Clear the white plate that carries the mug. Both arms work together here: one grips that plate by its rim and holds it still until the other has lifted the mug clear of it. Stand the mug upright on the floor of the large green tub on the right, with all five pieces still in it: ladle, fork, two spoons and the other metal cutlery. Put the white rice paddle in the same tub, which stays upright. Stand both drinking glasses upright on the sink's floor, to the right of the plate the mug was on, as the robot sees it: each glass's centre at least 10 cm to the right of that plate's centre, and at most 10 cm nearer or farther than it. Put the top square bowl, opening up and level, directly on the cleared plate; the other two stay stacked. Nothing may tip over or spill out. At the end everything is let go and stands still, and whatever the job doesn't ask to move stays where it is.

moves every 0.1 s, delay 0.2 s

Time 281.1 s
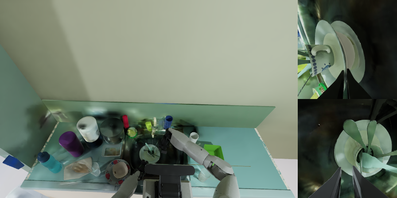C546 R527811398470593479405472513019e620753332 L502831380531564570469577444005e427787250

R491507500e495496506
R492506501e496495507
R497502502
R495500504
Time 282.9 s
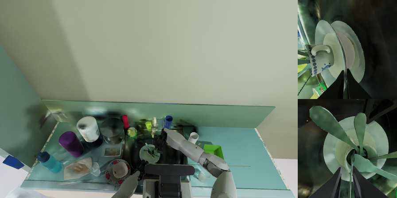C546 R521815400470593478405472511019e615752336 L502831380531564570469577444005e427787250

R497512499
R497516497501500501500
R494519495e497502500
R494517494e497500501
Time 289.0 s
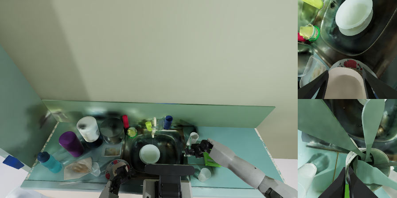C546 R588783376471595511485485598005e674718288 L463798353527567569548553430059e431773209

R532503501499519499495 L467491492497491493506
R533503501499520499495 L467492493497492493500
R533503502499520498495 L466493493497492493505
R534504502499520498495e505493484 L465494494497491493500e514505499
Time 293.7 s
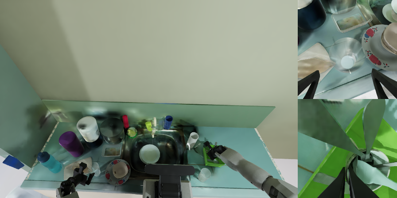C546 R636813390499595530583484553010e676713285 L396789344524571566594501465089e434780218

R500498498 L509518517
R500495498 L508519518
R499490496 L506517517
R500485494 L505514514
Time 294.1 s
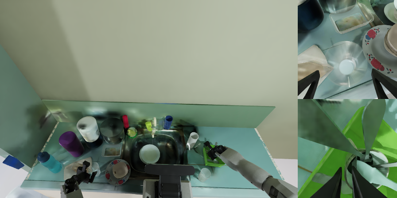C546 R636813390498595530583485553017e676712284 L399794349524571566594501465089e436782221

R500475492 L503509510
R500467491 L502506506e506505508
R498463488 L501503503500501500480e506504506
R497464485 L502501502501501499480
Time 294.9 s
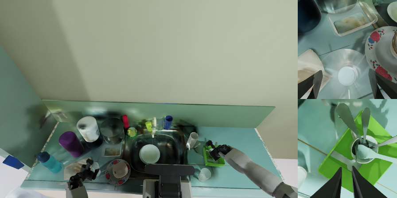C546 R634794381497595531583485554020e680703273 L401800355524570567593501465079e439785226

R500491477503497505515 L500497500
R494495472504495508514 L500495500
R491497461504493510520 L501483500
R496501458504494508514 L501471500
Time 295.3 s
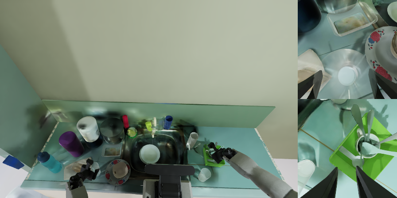C546 R631788375488593536580488558034e681698264 L401800355524571567594501465079e439785226

R496500461504494508519 L500460501
R495499464504494509513 L498456502e484498508
R496499477502496506507 L499470502e491500508
R498501478501497504511 L501479504
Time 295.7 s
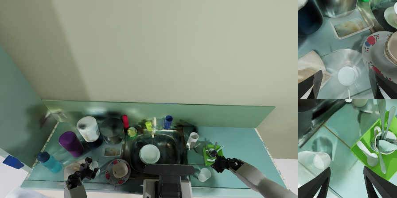C546 R627788360472587540575494565058e681690251 L401791354525571566594500465079e436784227

R493499477503495506511 L502483502
R492500474503495507514 L501487501
R498503475501497505509 L499491502
R496503483501497504512 L499495502e503504508
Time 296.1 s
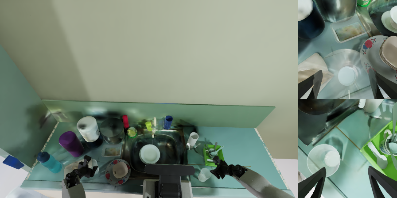C546 R624787352462582542571497570073e680685244 L401784354525571566594500465079e434784229

R495503486502497504509e499489498 L500496501e506505509
R493504488501497503507e500490502 L500494503
R493506487500498503500 L502496502
R495507488500498502500 L501498500
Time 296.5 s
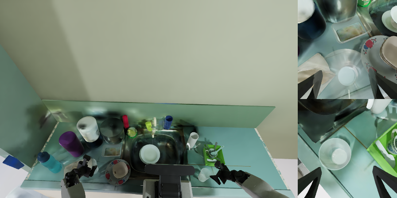C546 R622788346456579543568498573087e680682240 L401783354524571566594501465079e434785230

R496506492500498502500
R496505497 Le507505508
R495506499 Le508506510
R495507499 L500498502
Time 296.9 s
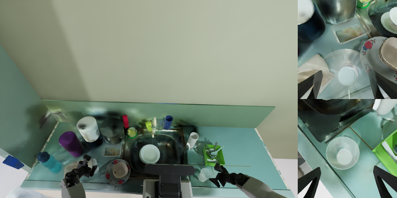C546 R620789343453577543566499575089e680681241 L401782354525571566593501464079e435785231

R495506501
R497504501
R499502500e501497505
R500502499e500496503
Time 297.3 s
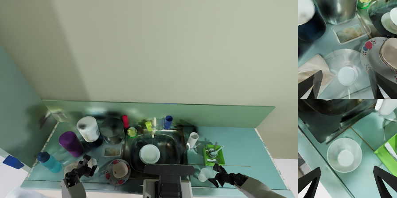C546 R619791343452577542566500575089e680682242 L401782355524570567594501465079e437786232

R500503496
R499503496
hold
hold
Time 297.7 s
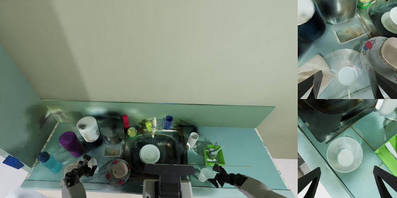C546 R619792343452577542566500575089e680681243 L401782355524571566594501465079e437786232

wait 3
R498502500 L505497502500501500490
R496504501 L510494504
R493509504 L521487508500503499490
R491513505 L528483511500505499490
R488517507 L532481514500506500490
R487519507 L531482514500505501490e495503515
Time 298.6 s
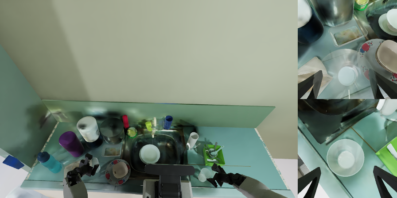C546 R617794344452577542566500575089e680683245 L406779356527571566593500462079e437787234

R491513504 L518489509e500503512
R493511503 L519492510501503500490
R495511505 L525495511500504500490
R497511504 L535496513500506500490
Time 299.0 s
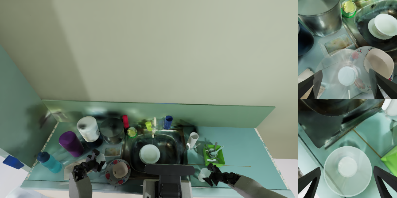C546 R612799347451577542566500575089e681689251 L417773361531570564590501456079e435787238

R494509502 L536494515500506500490
R498505500500500500479 L532496515500505500490
R500502499501500500479 L532498515500505500490e504505517
R502501499501500500460 L532498514500505500490e507506518
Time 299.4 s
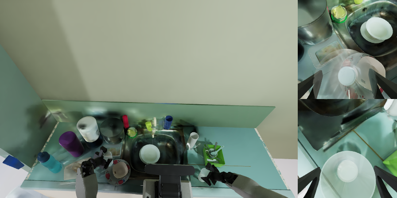C546 R610802348451577542566501575084e681692253 L431772365536571561586500449079e435788242

R502502498500500500460 L533498515500505500490
R502499499500500500460 L536498515501506499490
R502496499500500499460 L536498515501506499490
R502483499 L534499514500506499490
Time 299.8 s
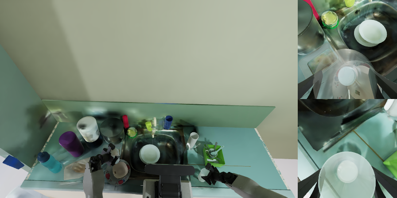C546 R610802348451576542566500575073e681692253 L443772371539571558582501443079e438790249

R502472500 L532500515500505500490
R500461502 L532500515500504499490
R501456506 L534500514500505499490
R501470505e499482491 L523500510500503498490
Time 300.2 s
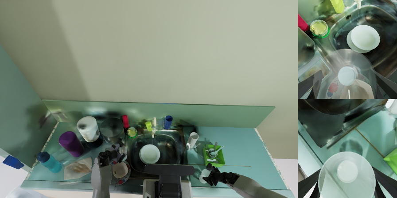C546 R611797346452578540566501575073e681688250 L457772376544571555577502436079e442792256

R501480503e499486496 L521502510500503499490
R500487499 L525505512500503500490
R499493496 L534508514500504500490
R499495499 L537507513499505498490
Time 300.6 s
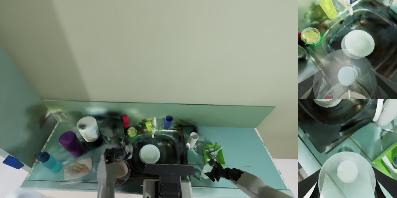C546 R612786349453577543566499575073e681683247 L467773380547571552573502431079e446793261

R500496503 L534509514500504499490e526504516
R499496503 L531510516500504500490e529503515
R499496503 L535510515500504499490
R500496503 L538509513500505498490
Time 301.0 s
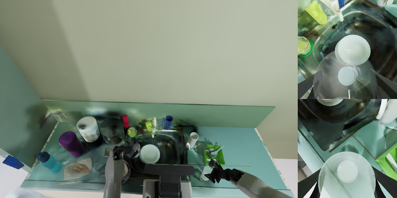C546 R612786347452578541566501575073e680681246 L480777385551571549568502427079e452794266

R500497503 L535509513500505499490
R500497502 L533510515500504500490
R500498501 L533510516500504500490e530500514
L534509515500505499490e533499513
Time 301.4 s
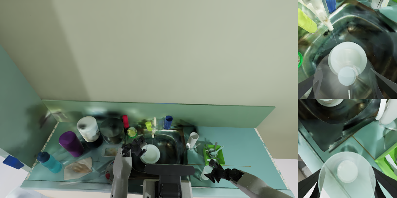C546 R612785347452578541566500575073e680681246 L494781390555571544563500422079e461795271

L539509513500505498490
L540509512500505499490
L535510514500504500490
L534510515500504499490
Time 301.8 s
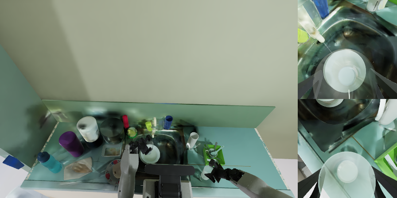C546 R612785347452577542566500575073e680681246 L507785395557571541557501418079e471794276

L535509515500505499490
L536508514500505499490
L537508513500505499490
L537508514500505499490
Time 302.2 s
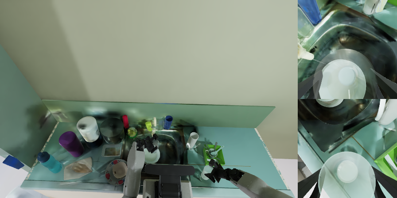C546 R612785348452577542566500575073e680681246 L520790401560571537553500415079e477793281

L537509514500505499490
L537508514500505499490
L536511513500504499490
L534514512500504499490e505495515
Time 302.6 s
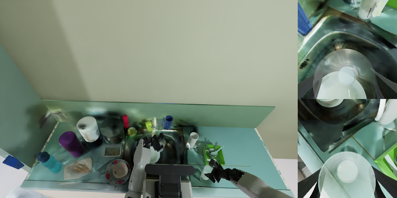C546 R612785348452577542566500575073e680681246 L533795406562571533547500412079e483791286

L529521509500504499490e499497511
L522526507500504500490
L510529506
L506528504
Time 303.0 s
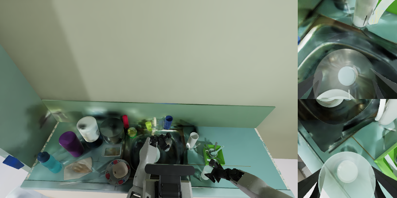C546 R612785348452577542566500575073e680681246 L547801409565570529541500409079e487789291

L508521500e490501501
L509519498e486502502
L505517497
L495516502
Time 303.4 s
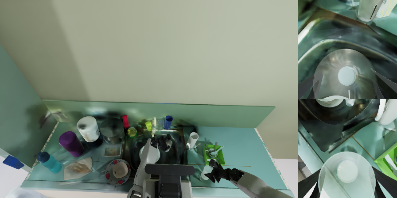C546 R612785348452577542566500575073e680681246 L549811411565570530541500409079e487789292

L496512502
L502510499e488501502
L503509498e485501503
L501509498
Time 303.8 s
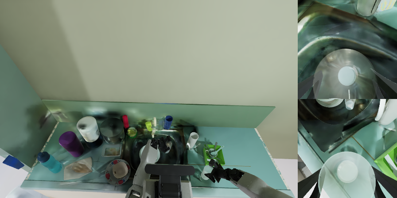C546 R612785348452577542566500575073e680681246 L549816412565570530542501409079e484790292

L495509502
L498507502
L501506500
L502505500e489500503
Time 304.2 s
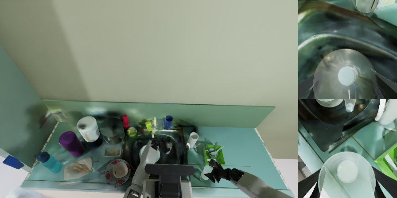C546 R612785348452577542566500575073e680681246 L549820411565571529541500409079e481790292

L502503500e489500503
L498502499
L495501502
hold
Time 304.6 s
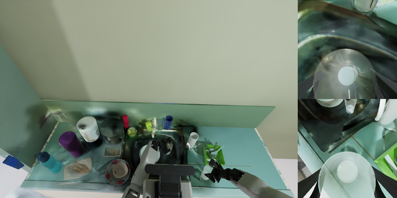C546 R612785348452577542566500575073e680681246 L550821411565570529540500408079e478790293

hold
hold
R494501503 L501500500500500500514
R489502505 L500500500500500500513
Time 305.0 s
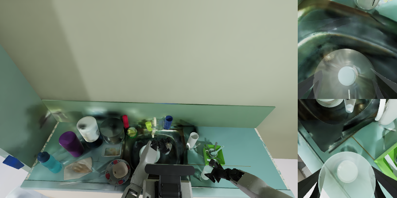C546 R612785348452577542566500575073e680681246 L549821411565571529541500409079e478790293

R479504510 L501500500500500500512
R469505514
R463506517 L498501498e491500501
R462506517 L497498497e488501501
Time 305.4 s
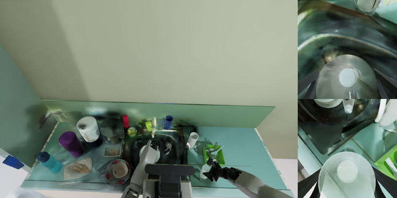C546 R608786350454578542567499575073e681685249 L549820412565570530541501409090e477790294

R463506516 L492491495
R464506515 L485485497
R465505515 L481478494
R467505515 L479475490500500502500
